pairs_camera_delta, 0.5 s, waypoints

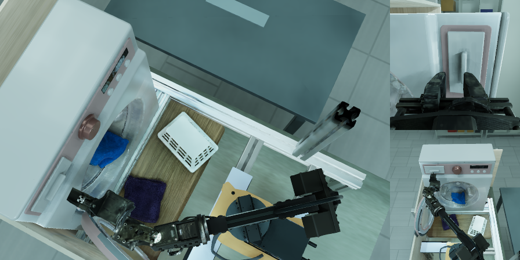R -202 114 722, -88 -38 28, -15 -33 -93, 23. Camera 1147, 0 -25 -97

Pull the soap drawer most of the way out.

position x=-23 y=-11 z=-2 rotation rx=+1.9 ry=-0.7 rz=+0.0 grip=+1
